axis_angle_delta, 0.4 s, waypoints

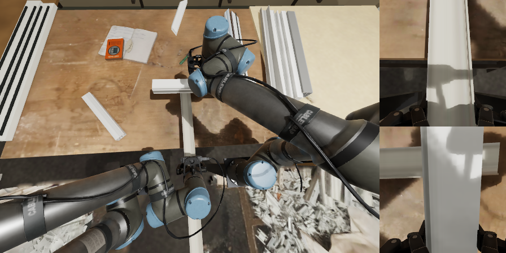R 470 -117 148, 1 1 -100, 100 -2 1, 64. L 71 -18 54, 40 0 -92, 1 -100 0, 58. Camera 70 6 737, 28 -5 -96, -7 -100 3

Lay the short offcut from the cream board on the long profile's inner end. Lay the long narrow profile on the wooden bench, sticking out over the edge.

right position: 0.0 0.8 0.0; rotation: -0.02 0.03 1.00 1.3; gripper: 2.4
left position: -0.3 -0.3 -0.7; rotation: -0.29 -0.84 -0.46 0.3; gripper: 1.8
